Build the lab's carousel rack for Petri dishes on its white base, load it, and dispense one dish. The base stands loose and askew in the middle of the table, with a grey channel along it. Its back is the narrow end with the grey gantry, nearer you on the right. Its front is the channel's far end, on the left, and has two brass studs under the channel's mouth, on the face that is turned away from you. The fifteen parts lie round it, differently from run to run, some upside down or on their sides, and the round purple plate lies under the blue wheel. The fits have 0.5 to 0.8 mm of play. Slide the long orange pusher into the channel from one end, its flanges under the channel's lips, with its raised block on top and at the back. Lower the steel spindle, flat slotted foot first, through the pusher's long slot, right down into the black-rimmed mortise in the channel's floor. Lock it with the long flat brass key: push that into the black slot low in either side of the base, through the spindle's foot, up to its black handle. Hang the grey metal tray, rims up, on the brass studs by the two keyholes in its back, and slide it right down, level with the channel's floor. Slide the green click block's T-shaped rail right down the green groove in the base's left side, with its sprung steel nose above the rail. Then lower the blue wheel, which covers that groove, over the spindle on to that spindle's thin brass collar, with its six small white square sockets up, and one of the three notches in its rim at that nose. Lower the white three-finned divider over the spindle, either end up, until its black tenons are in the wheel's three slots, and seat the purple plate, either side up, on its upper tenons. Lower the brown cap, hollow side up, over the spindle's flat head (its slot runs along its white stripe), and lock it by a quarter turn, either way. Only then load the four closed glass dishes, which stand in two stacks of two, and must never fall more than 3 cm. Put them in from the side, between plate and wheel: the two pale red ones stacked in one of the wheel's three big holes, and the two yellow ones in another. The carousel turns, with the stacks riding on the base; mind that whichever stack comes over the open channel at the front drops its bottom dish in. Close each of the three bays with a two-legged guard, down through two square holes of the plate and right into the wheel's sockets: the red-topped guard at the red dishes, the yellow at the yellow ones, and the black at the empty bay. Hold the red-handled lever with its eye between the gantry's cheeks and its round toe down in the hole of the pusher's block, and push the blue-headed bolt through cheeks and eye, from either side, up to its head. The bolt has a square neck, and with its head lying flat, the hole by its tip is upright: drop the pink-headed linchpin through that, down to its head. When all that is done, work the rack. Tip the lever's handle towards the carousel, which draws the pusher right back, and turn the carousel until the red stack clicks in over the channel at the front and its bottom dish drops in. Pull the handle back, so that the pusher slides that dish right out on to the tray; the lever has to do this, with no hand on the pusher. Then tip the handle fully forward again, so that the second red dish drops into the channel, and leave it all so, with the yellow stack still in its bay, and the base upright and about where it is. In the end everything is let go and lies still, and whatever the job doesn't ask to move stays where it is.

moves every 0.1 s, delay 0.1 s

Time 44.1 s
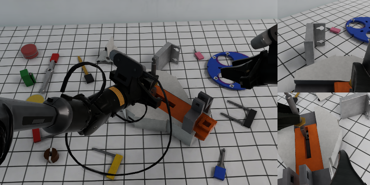C550 R546598352435553555572520566041 L505613360561530573577499436012

L501494502
L501495501
L501496501
L501496501
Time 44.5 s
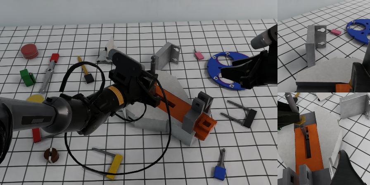C550 R546598352435553555572520566041 L505613360561529573577499436012

L501497501
L501497501
L501497501
L501497500
L500498500
hold
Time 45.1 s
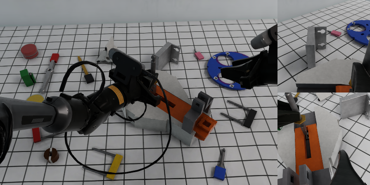C550 R546598352435553555572520566041 L505612360562528573577499436012

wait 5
L499501500501500500504
L499502500
L499502500
L499502500
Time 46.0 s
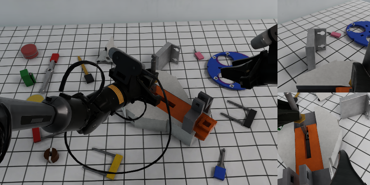C550 R546598352435553555572520566041 L505611360562528574577500436012

L499505500
L499506499
L499508499
L498510499
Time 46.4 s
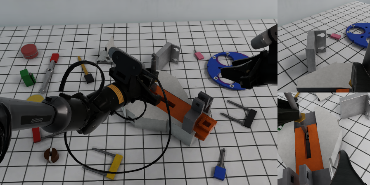C550 R546598352435553555572520566041 L505611360562526574576501435012

L498512499
L498514499
L498516499
L498518499
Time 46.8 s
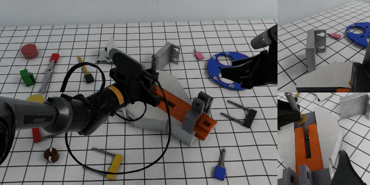C550 R546598352435553555572520566041 L506613361562526574576501435012

L499515498
L500512498
L499511498
L497511498
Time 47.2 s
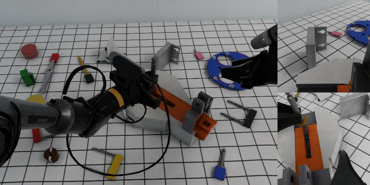C550 R546598352435553555572520566041 L505614361562526574577501436012

L497509499
L497508499
L499509499
L500509499
L500511498
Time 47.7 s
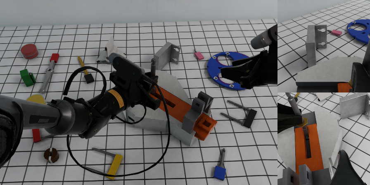C550 R546598352435553555572520566041 L505615361562527574576501436012

L499513498
L499511498
L499510498
L499509498
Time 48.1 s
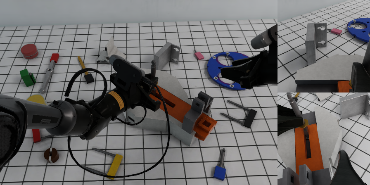C550 R546598352435553555572520566041 L505616361562526574576501435012

L498509499
L498509499
L498509499
L499508498
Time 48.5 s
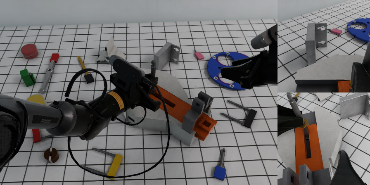C550 R546598352435553555572520566041 L505617361562526574577500436012

L499507498
L499507499
L499507499
L499507499
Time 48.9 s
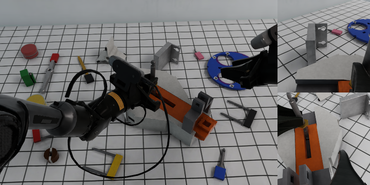C550 R546598352435553555572520566041 L505617361562525574577500436012

L499506499
L499506499
L499506499
L499506499
L499505499
L499505499
L499505499
L499505499
L499504499
L499504499
L499504499
L499504499
L499504499
L499504499
L500503499
L500503499
L500502499
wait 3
L499496499
L499491497
L499492498
L499492498
L502481501504501497500
L502480502504501497500
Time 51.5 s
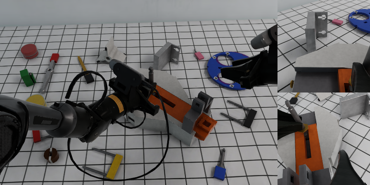C550 R546598352435553555572520566041 L504620359561531573577500436012

L503480501504501497500
L503480501504501496500
L503481501504501497500
L502482502504501497500
L503482502504501497500
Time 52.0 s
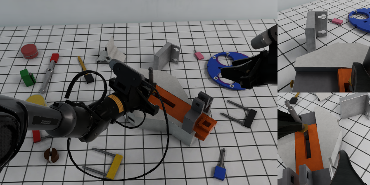C550 R546598352435553555572520566041 L504620359561532573577500436012

L503483502504501496500
L503484502504500496500
L503484503504500496500
L503485503504500496500
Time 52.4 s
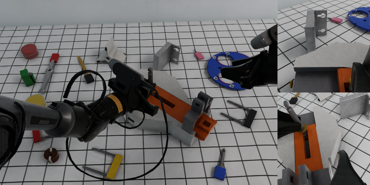C550 R546598352435553555572520566041 L504620359561533573577500436012

L503486504504500497500
L503486503504500497500
L503487503504500497500
L502487503504500497500
L502488503503500497500
L502489503503500497500
L502489503503500497500
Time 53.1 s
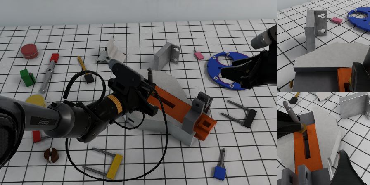C550 R546598352435553555572520566041 L504620359561532573577500436012

L502490503503500498500
L502490503503500498500
L502490503502500498500
L502491503502500498500
L502491503502500498500
L502492503
L502492503
L502492503
L502492502
L502493502
L502493502
L502493502
L502494502
L501494502
L496527496494500506500
L490568490483498514500
